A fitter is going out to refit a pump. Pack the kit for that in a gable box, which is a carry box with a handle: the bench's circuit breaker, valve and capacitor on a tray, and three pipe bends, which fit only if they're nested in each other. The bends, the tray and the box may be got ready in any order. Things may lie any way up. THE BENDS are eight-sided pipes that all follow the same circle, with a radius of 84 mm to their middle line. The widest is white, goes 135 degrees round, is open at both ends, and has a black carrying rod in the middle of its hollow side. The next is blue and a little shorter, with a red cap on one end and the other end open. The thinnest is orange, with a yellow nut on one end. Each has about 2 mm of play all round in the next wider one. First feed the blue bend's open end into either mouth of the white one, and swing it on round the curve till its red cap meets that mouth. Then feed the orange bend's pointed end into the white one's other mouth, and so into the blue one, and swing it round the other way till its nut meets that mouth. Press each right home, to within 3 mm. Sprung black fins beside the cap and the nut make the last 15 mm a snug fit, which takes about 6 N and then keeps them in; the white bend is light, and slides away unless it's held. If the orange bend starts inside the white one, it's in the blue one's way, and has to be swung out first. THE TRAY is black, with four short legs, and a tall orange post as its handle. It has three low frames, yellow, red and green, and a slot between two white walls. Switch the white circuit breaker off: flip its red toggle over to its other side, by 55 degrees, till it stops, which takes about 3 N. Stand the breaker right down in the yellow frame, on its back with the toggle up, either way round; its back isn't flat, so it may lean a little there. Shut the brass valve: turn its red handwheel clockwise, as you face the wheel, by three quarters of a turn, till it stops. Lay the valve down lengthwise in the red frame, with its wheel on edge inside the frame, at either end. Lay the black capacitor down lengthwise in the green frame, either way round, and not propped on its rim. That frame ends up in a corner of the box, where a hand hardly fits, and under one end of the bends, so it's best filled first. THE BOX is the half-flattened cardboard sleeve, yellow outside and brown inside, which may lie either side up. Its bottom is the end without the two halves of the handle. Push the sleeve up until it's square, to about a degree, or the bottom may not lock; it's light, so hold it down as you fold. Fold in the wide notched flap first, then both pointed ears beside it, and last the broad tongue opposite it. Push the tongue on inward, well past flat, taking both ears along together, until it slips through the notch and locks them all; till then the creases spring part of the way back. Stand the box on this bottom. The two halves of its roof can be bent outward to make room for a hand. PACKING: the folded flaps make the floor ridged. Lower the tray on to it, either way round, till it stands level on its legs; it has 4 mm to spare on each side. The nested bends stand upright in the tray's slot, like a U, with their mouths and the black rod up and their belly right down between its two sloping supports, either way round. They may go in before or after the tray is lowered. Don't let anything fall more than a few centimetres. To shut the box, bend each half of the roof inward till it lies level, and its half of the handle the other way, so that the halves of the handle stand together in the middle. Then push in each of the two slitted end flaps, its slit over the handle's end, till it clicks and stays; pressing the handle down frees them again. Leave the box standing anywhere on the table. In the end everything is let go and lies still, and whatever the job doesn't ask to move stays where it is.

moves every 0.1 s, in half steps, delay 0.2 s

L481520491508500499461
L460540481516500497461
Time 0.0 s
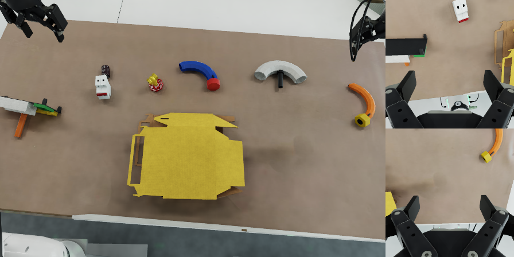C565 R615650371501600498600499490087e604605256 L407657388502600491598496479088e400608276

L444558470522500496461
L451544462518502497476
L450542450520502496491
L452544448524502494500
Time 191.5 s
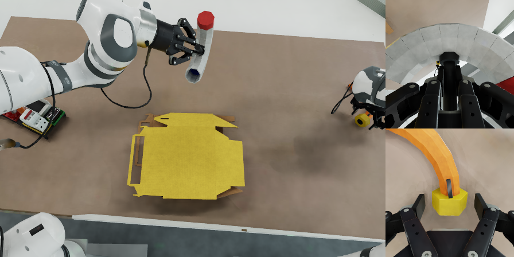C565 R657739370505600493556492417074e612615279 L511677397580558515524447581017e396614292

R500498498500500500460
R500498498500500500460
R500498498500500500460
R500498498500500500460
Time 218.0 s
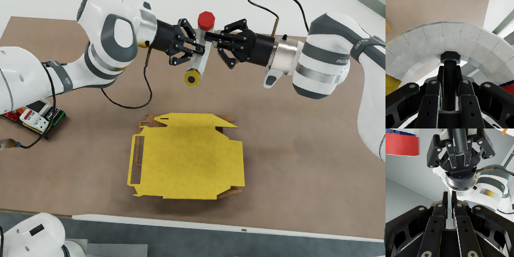C565 R511650387405499531471539412008e597606259 L511678397580558515524447581017e396614292

R487508591470496504500
R491524589476496502500
R495536587484496501500
R502548578490496499500
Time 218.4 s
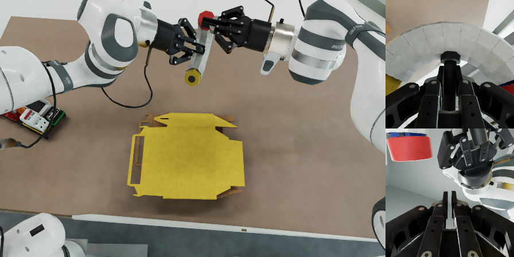C565 R509646397405499530470522407008e595609267 L511677398580558515524447581017e396614293

R505552568492496499500
R506552558494494498500
R506548550496494498500
R505550540496494498500 L498486496502502500490
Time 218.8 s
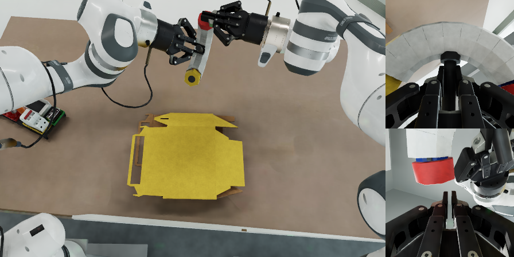C565 R509651406405499531469518407008e594612275 L511677398580558515524447581017e396614293

R504554532496494498500 L496472494504500500490
R504558524498492500500 L495458492506500500490
R504566522498494498500 L493446492510500499490
R506580524498494498500 L495436492512498497490
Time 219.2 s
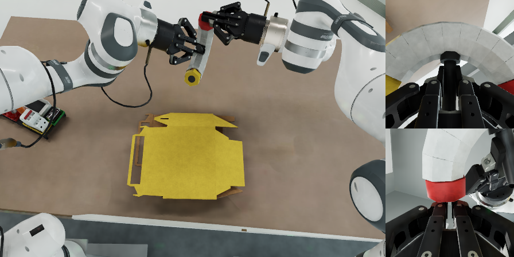C565 R510655410405499531469517406008e593615279 L511677397580558514524447581017e396614292

R506596524 L498428494512498497490
R510600527498498494500 L502434498512496495490
R514602531495500492500 L506436502512498493490e527482458
R519604535495504492500 L512438505511498491490
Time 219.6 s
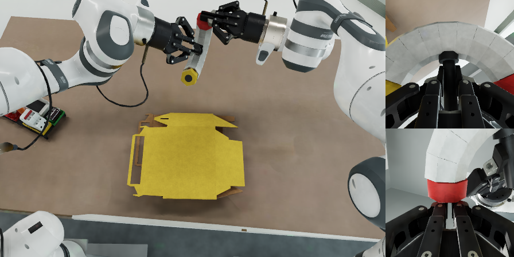C565 R509653409404497528472517406008e593615280 L509675395579559514526447581017e397612289

R519604535495504490500 L515440507511498491490
R521604537495504490500 L515440509513500491490
R521604537495504490500 L515440509513500491490
R519582533495504490500 L515454513511500491490
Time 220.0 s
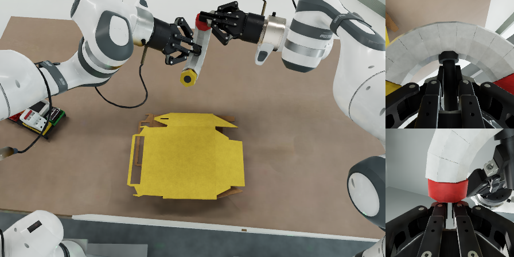C565 R508653409404496527473517405009e593616281 L508674395579560514525448581017e398611286

R518560531495504490500 L517468515509500491490
R518542527495504490500 L517480515507500491490
R516528525495504490500 L517488517505500492490
R514516521495504490500 L517494517503500492490
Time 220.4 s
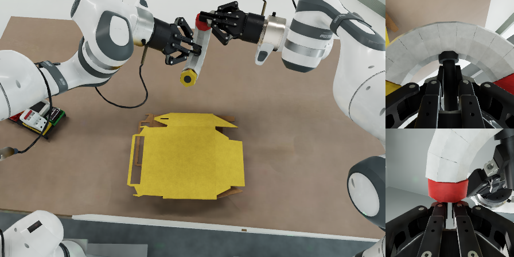C565 R508653409404496527473517405009e593615281 L508674395578560515525447581017e399611286

R511514515495502492500 L515494513503502492490
R509506509496500494500 L513498513503502492490
R504500506494498494500 L511504511501502492490
R504496504494498494500 L511508511501502492490
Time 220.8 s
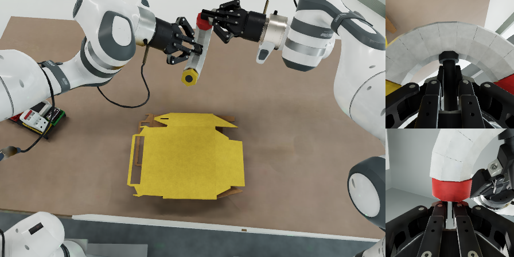C565 R509653410404497529471518406009e593615280 L509675395578560515525447581017e399612287

R502492504494498494500 L509512511499502492490
R502492502494498496500 L509514513500502494490
R500492502494498496500 L509514513500502494490
R500494502494498496500 L511512513499500492490
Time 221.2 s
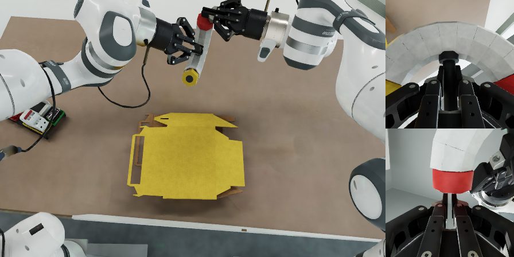C565 R510651410405498530470518406009e593615279 L509675396578560515525447581017e399612288

R500502504494496496500 L511508511499500492490
R498508504494496496500 L511506509499500492490
R498512504494496494500 L511504509502500494490
R498514504494498496500 L509502509502500494490
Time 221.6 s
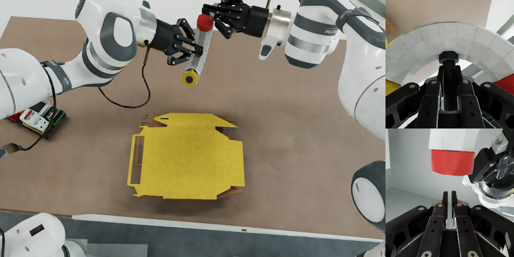C565 R510648410405498530470518406009e593614278 L509677396578560514525448581017e399612289

R498512506494498496500 L509502509502500494490
R498512506494498496500 L509504509502500494490
R498512506494498496500 L509504509502500494490
R498512506494498496500 L509504507500502494490
R528512496494498496500 L509504507500502494490
R555512488494498496500 L509504507500502494490
R557510488496498496500 L509502507500500494490
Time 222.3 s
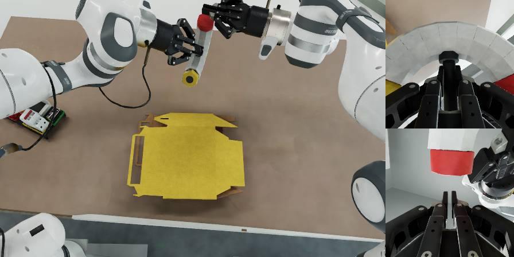C565 R510648410405498530470518406009e594614278 L510677396578560515525447581017e399613289

R565514463501496490500 L509502507499500492490
R566520439505494482500 L509502507499500492490
R550518440505494484500 L509502507499500492490
R531520431509494481500 L478506504500510500490
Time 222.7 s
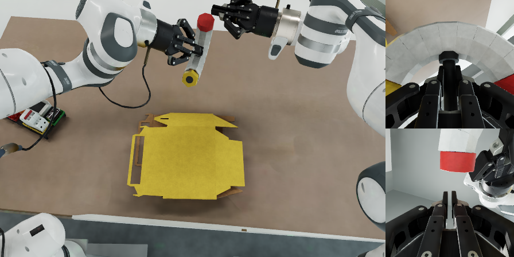C565 R517649409405502530470519406009e595613276 L510677396578561515525447581017e399613289

R512528425512494477500 L448510502501518508490
R502538422516494473500 L420512498501526514490
R501534440512496479500 L432504501503520510490
R495534438514496477535 L428504498503522512490
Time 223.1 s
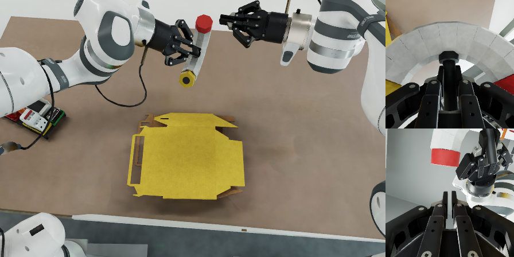C565 R522651401405510529475526407009e597609269 L506679396577563511530449580017e398613289

R493536436516494473535 L425506490505526514490
R491540431518494469534 L415510484503530518490
R494530444512496477522 L433506489505524514490
R494530442514494477509 L429506491505524514490
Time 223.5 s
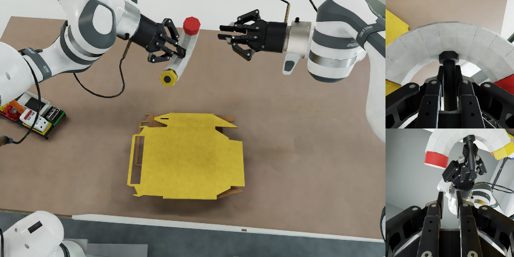C565 R521655393406519528480535409028e597607262 L495680396573568503542452577017e395613289

R495534438514492475500 L425506488505528516490
R495538432516492471500 L413508485503532518490
R496530446512494477500 L433502489503524512490
R496530442514492477500 L431502491503526510490e492502505
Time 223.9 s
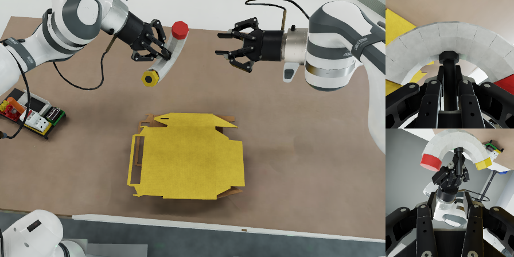C565 R519658386408528527487543411043e598605255 L483682395567574495555456571017e393613289

R495532436514490475500 L427506488501530510490
R495538430516488471500 L415508484501534514490
R496530446512492477500 L439504491501528508490
R496528442512490477500 L441502490500528506490
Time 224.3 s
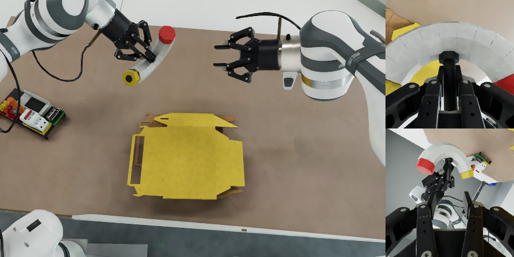C565 R518661379411536527494549413043e598604250 L473682394560579489564460566017e392613290

R495530438514488475500 L437506489498532506490
R495536432516486471500 L425510488497538508490
R498528448512490477500 L447506494496530502490
R498528444512490477500 L446504496494530500490
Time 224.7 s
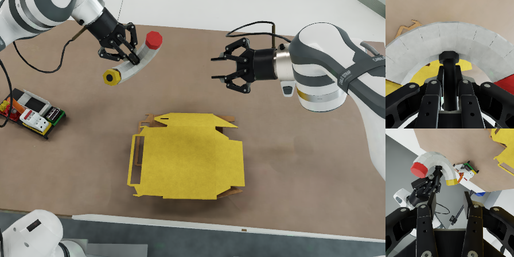C565 R516665371415546525506555417043e599604243 L459684392550585481576468556017e390614291

R497530440512488475500 L439508495494534500490
R495534432512486471500 L425508492492538505490
R498528446508488479500 L447504494494530500490
R498526444508488479500 L446504496494530500490e484524533
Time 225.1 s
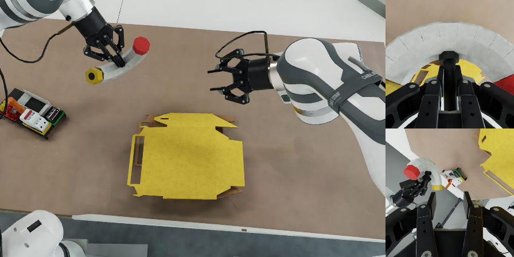C565 R515668363420555524517559421043e599604237 L447685391541587473585475547017e387616294

R500530442508488475500 L439506493494534500490e487524535
R497534434510486471500 L423508490492538505490
R496526446506490479500 L447504492494530500490
R496524444506490479500 L445504494492530499490
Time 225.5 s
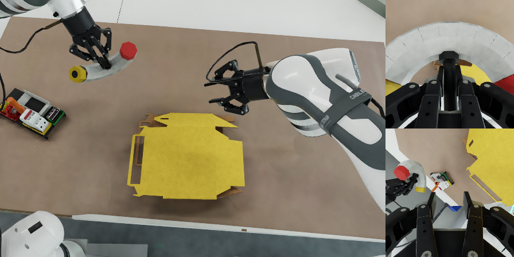C565 R513671356425562522529561426043e599604232 L436687390533588465591481536017e385619298

R499528440506488475500 L437506493490534501490
R497532434506486471500 L421508492488538503490
R498524448504490480500 L446506496492530499490
R498524446504490480500 L444506496490530497490
